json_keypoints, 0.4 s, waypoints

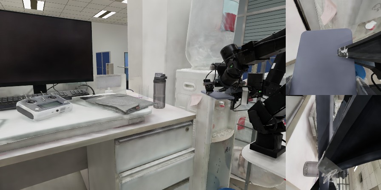R 276 141 122, 49 87 -3, 1 2 100, 9. L 251 188 129, 65 -37 -66, -49 -87 0, 79. Camera -187 859 278, 82 -54 -21, -55 -84 0
{"right": {"points": [217.0, 36.2, 125.7, 275.7, 140.4, 107.9, 276.1, 141.1, 136.9]}, "left": {"points": [172.1, 231.8, 208.2, 226.4, 144.8, 128.7, 274.7, 230.8, 128.8]}}

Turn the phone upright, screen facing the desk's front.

{"right": {"points": [217.0, 36.2, 126.6, 275.8, 140.6, 114.3, 276.0, 140.9, 134.3]}, "left": {"points": [171.5, 232.1, 208.0, 223.8, 141.0, 128.8, 276.5, 235.0, 128.8]}}
